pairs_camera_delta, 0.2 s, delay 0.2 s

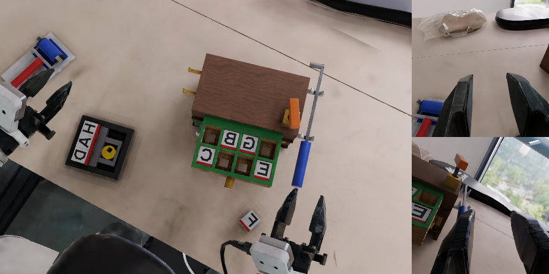R 142 91 675, 30 -94 13, 83 19 -53, 35. L -225 -84 722, 57 -74 36, 81 57 -12, 30. Camera 832, 0 -19 -98

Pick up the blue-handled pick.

R: position x=-10 y=+18 z=+35 rotation rx=-4.6 ry=+9.2 rz=-4.0 grip=+1 | L: grip=+1
